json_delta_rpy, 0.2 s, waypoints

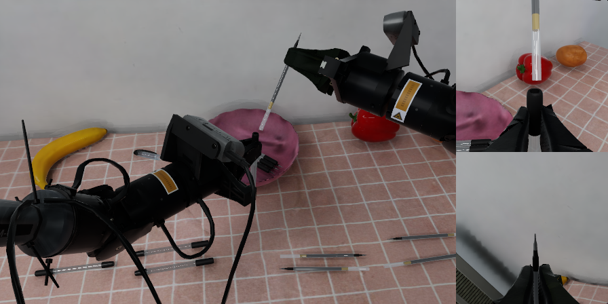R 458 -52 283, 64 76 2, 60 -49 -63, 4. L 400 15 179, 64 -75 -18, -75 -66 8, 8. Camera 22 23 557, 70 4 -71, -1 -100 -7

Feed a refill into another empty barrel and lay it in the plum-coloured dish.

{"right": {"position": {"x": -3.7, "y": 3.9, "z": 10.6}, "rotation": {"roll": 0.9, "pitch": -1.5, "yaw": 0.5}, "grip": 0.00}, "left": {"position": {"x": 0.0, "y": 0.1, "z": 2.0}, "rotation": {"roll": -0.1, "pitch": -0.4, "yaw": 0.0}, "grip": 0.00}}
